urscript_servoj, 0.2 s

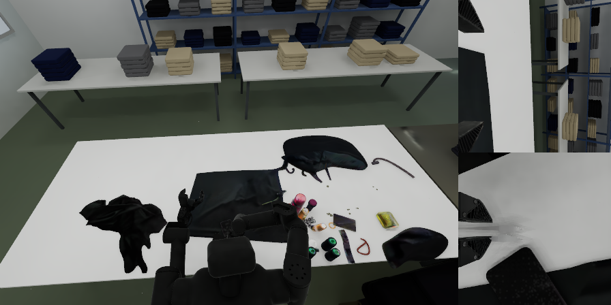R joints -72 -24 104 -108 -117 64 -52, 245 -35 35, 1 1 -100, 94 -34 1, 20. L joints -2 8 0 -120 9 41 -6, 587 204 239, 95 -18 -24, -18 -98 3, 108. Camera -72 -8 1350, 65 -2 -76, -6 -100 -2
servoj([-1.2515, -0.4199, 1.8066, -1.8882, -2.0467, 1.1214, -0.9155]) # right
rq_move(209) # right
servoj([-0.0283, 0.1440, -0.0076, -2.1010, 0.1617, 0.7236, -0.1067]) # left
rq_move(0) # left

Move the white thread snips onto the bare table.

servoj([-1.2159, -0.4092, 1.8181, -1.8625, -1.9911, 1.1129, -0.8836]) # right
rq_move(237) # right
